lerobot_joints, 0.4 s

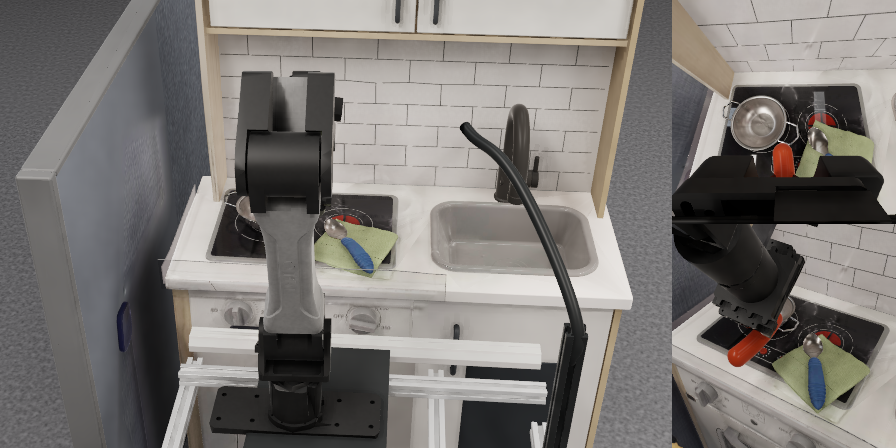R joints 2 78 44 -17 -6 3, 319 31 133, 62 12 -77, 5 -99 -11, 18. Camera -828 -105 914, 82 6 -56, 7 -100 0
{"j1.pos": 2.2, "j2.pos": 77.9, "j3.pos": 43.9, "j4.pos": -16.9, "j5.pos": -5.5, "j6.pos": 3.4, "grip.pos": 24}

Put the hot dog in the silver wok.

{"j1.pos": 7.8, "j2.pos": 81.3, "j3.pos": 48.3, "j4.pos": -14.7, "j5.pos": -1.7, "j6.pos": 7.7, "grip.pos": 6}
